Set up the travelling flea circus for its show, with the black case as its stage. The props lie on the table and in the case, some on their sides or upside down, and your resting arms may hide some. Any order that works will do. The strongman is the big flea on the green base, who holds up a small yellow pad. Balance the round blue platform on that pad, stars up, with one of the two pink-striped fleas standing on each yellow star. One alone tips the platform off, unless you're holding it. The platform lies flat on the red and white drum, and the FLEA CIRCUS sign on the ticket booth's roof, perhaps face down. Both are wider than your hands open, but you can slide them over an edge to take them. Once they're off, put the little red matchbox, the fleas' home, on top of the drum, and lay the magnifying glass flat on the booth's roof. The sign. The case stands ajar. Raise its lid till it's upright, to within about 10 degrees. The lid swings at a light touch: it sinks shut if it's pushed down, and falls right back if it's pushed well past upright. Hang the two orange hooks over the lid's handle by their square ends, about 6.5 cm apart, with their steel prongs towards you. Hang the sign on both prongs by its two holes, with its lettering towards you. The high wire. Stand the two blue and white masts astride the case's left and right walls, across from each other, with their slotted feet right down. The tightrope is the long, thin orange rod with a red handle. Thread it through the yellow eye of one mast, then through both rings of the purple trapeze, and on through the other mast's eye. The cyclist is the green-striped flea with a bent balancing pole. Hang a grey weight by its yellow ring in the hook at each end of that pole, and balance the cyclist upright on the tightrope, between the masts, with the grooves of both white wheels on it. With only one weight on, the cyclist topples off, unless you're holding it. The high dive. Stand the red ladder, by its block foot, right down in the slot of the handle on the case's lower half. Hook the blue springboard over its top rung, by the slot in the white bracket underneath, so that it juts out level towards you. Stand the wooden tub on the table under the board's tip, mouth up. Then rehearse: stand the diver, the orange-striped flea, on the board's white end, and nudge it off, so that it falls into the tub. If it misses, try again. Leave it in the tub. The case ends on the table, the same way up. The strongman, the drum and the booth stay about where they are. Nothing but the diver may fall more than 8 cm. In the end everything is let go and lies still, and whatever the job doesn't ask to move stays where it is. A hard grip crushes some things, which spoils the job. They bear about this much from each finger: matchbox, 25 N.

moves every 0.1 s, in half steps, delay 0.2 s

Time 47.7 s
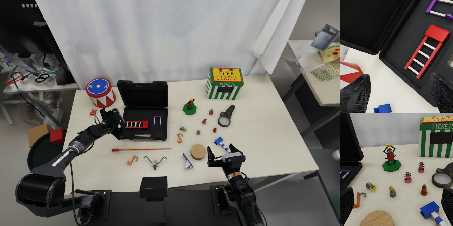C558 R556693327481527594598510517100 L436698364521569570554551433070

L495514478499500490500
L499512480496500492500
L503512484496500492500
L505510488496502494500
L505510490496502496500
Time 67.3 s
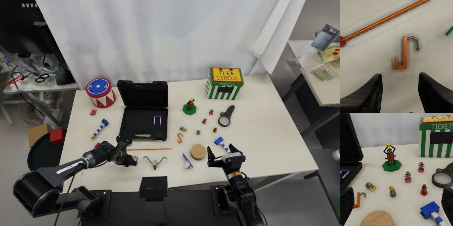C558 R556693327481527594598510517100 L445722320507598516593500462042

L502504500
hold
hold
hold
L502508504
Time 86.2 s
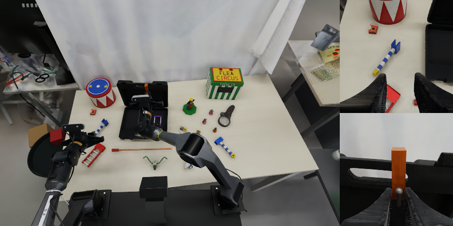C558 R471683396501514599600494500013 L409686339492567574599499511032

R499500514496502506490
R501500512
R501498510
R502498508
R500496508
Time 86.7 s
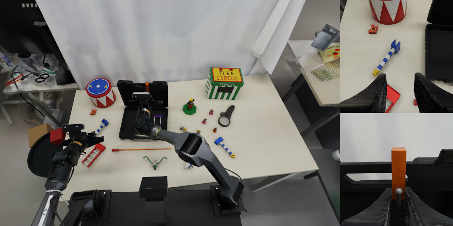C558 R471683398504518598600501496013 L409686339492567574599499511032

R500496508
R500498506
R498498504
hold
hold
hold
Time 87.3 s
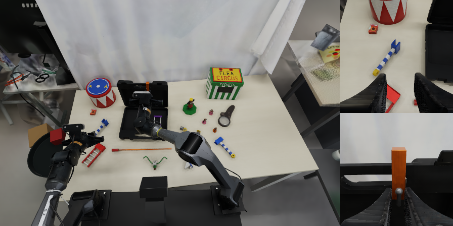C558 R471683399504518598600501496013 L409686339492567574599499511032

hold
hold
R500500504
R499502510
R501502510
R501502514
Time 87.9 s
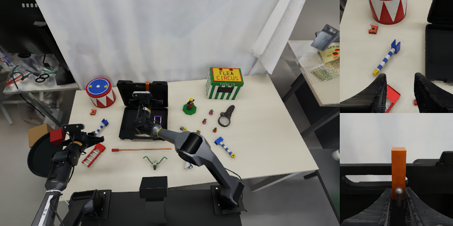C558 R471683400503518598600501497013 L409686339492567574599499511032

R501504516
R499504518
R501504518
R499504516
R501504516
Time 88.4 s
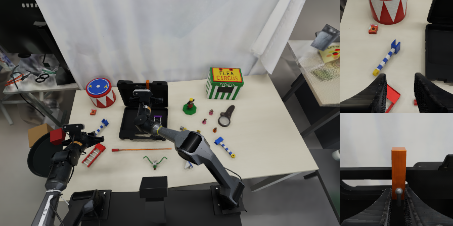C558 R471683403503518598600501497013 L409686339492567574599499511032

R499506510
R500510506
R498514500
R496518498
R496518496
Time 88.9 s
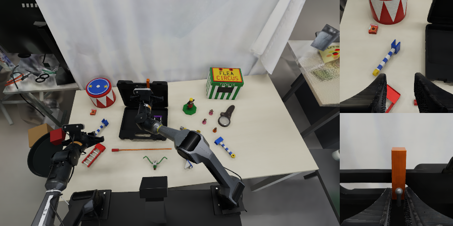C558 R471684405503518598600500497013 L409686339492567574599499511032

R496520496
R498520494
R498520494
R498518494
R500514494
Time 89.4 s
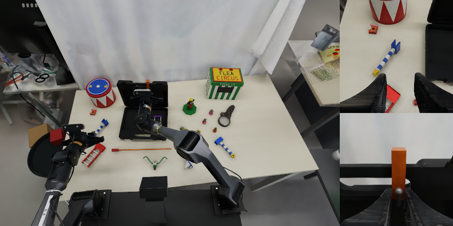C558 R471686405503517598600500497013 L409686339492567574599499511032

R500512494
R500512496
R500508496
R502506498
R502504498
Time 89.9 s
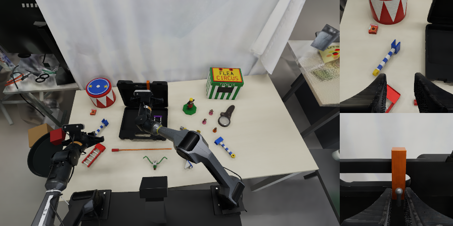C558 R471687405503518598600500497013 L409686339492567574599499511032

hold
hold
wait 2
R502500500502500500514
hold
hold
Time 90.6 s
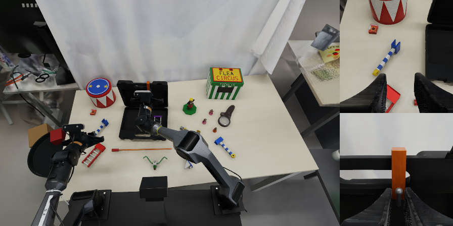C558 R471688405503518598600500497015 L409686339492567574599499511032

R498496500500500498490
R500498500500500498490
R500498500500500500494
hold
hold
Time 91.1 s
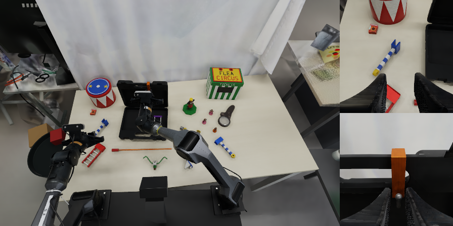C558 R471688405503517598600500496017 L409686339492567574599499511032

hold
R498498500500500500510
R498498500500500500510
R498498500500498500506
hold
hold
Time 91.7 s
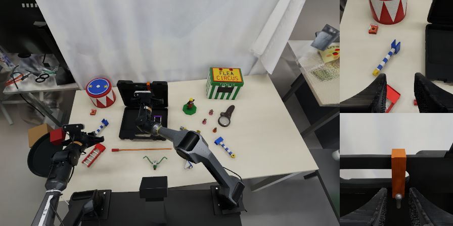C558 R471688405503517598600500496025 L409686339492567574599499511032

hold
R498498498
R498498494
R499496480
R498494470
R498492470
R501490472
R503490476
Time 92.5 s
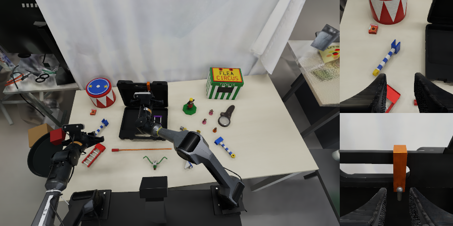C558 R471688402502518598600499498025 L409686339492567574599499511032

R505492480
R505492482
R505492482
R505492482
R505492486
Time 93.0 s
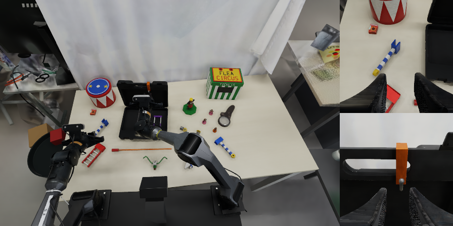C558 R470688397502518598600499498025 L409686339492567574599499511032

R505492490
R506494494
R506494496
R506494498
R506494498
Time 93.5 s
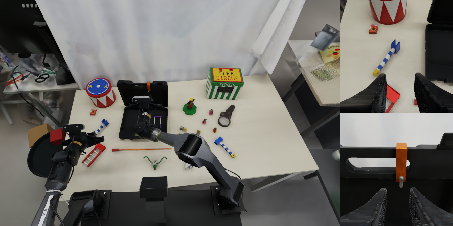C558 R470687395502518598600499498025 L409686339492567574599499511032

R506494498
R504496498
hold
hold
hold
hold
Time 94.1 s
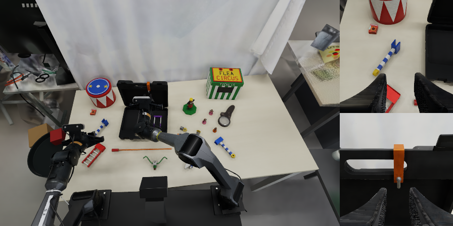C558 R471687395503517598600500497025 L409686339492567574599499511032

R498498498500496502500
R498496496500490504500
R488494491498476508508
R479492485495464512508
R471494482495454514510
R471494482493452516507
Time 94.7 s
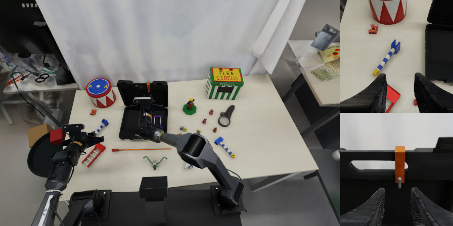C558 R470685393495517598600502504031 L409686339492567574599499511032

R469506482487452513505
R467516480481454511500
R471532474476456505500
R476544469470458500500
R488554463464462494500
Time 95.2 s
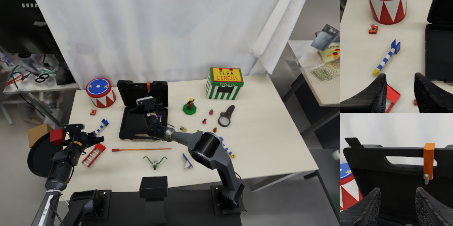C558 R464685389463521590593513535040 L409686339492567574599499511032

R498560458462464490500
R513566453461468486500
R525572451457474484500
R537572450457480480500
R545572450459484478500
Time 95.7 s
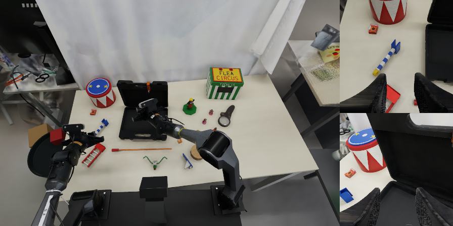C558 R463695380443543570582520554040 L409686339492567574599499511032

R538554464469488482500
R544550466471492482500
R552548465469496478500
R552546467471498480500
R562548465471502476500
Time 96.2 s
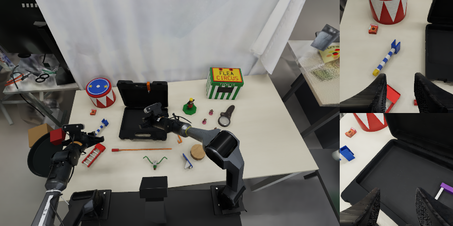C558 R470706371443564552579523557040 L409686339492567574599499511032

R570548464471502474500
R568544468473504477500
R574542468473504475500
R578540466473506473500
R578538466475506475500
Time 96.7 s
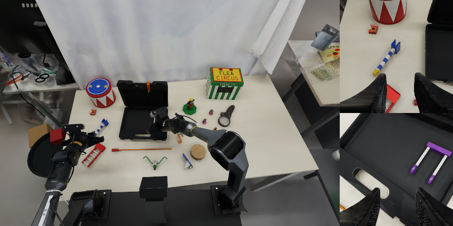C558 R482714363455580539582521553040 L409686339492567574599499511032

R582534466475508473500
R586532469476510471500
R584528468478510471500
R580524472479512475500
R569520476483510477500
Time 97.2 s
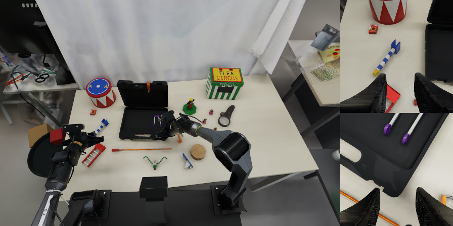C558 R497720357472592527587512548040 L409686339492567574599499511032

R559516479485510481500
R549512483489508483500
R541510484489508487500
R535510486491506489500
R527508489492506492500
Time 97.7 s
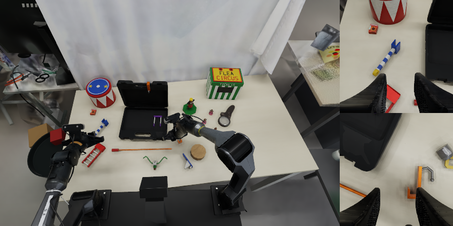C558 R508722353485597521590504543040 L409686339492567574599499511032

R525506491492504492500
R526506491492506492500
R529506490492506492500
R529506490492506492500
R525506489492506494500
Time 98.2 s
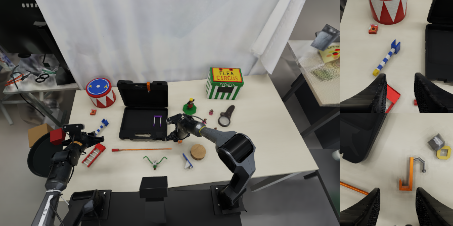C558 R511723352490598519591501542040 L409686339492567574599499511032

R519506491492504496500
R514506493494504496500
R512506495494502498500
R510506495494502498500
R510506495494502498500
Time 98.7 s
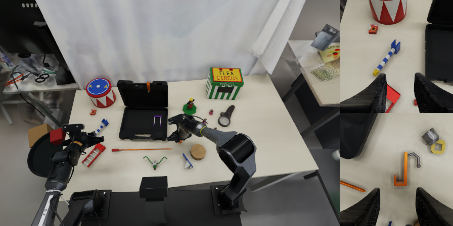C558 R514723351492598518591500541040 L409686339492567574599499511032

R506504494
R504504494
R500502496
R500502498
hold
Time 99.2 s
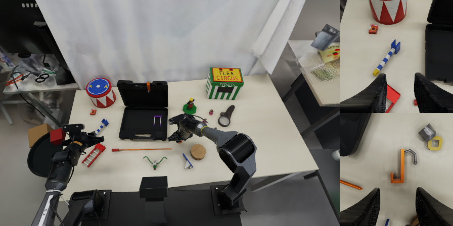C558 R515723351493598517592499540040 L409686339492567574599499511032

hold
hold
R498510500
R498518502
R498538504
R494548508
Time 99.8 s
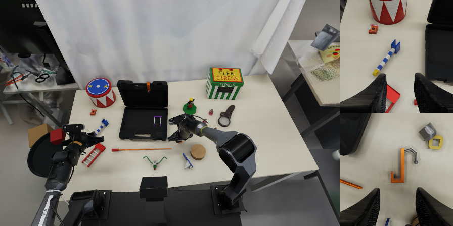C558 R515724351494599516592500540040 L409686339492567574599499511032

R493540510504502502500
R491534512
R491528514
R493528514
R493524512
